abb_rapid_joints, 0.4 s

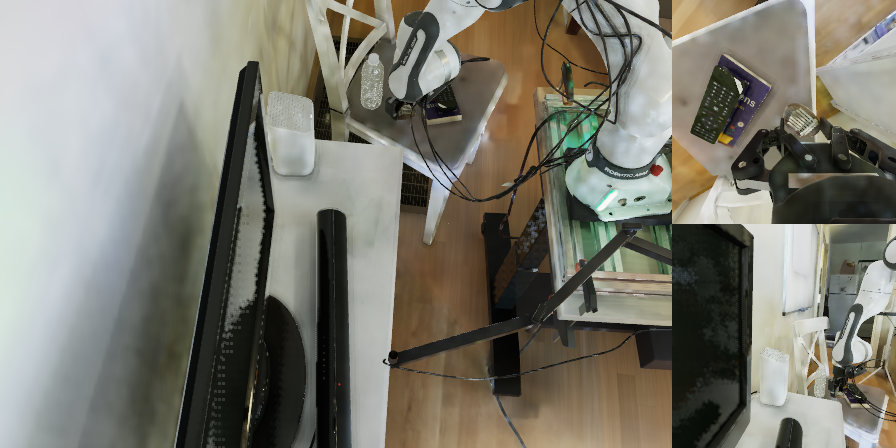R joints -40 66 -1 -105 11 173 -10, 396 -370 -69, 1 -1 -100, 65 76 0, 63. Camera 520 712 1296, 3 -46 -89, -100 -7 1
MoveAbsJ [-40.4,66.1,-0.7,-105.4,10.5,173.1,-9.7], vmax, fine, tool0;
g_MoveTo 63.3;

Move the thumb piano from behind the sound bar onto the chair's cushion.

MoveAbsJ [-41.1,72.2,-1.3,-97.4,11.2,169.7,-7.8], vmax, fine, tool0;
g_MoveTo 23.3;
